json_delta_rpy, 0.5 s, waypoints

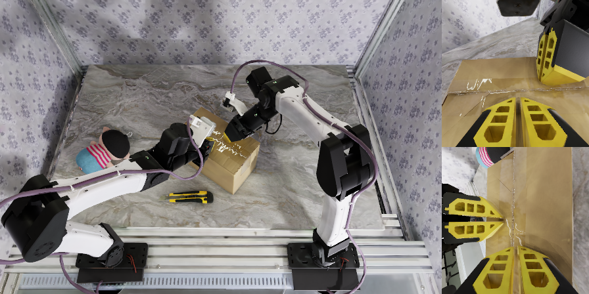R 305 -30 176, -17 68 -72, 65 -47 -60, 3. L 300 28 174, 68 -53 -51, -62 -78 0, 4. Camera -164 -9 923, 51 0 -86, 0 -100 0

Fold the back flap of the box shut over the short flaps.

{"right": {"position": {"x": 5.0, "y": -8.6, "z": -13.9}, "rotation": {"roll": -2.8, "pitch": -0.5, "yaw": -1.5}}, "left": {"position": {"x": -3.9, "y": 3.5, "z": -23.6}, "rotation": {"roll": 0.7, "pitch": 1.0, "yaw": 0.0}}}
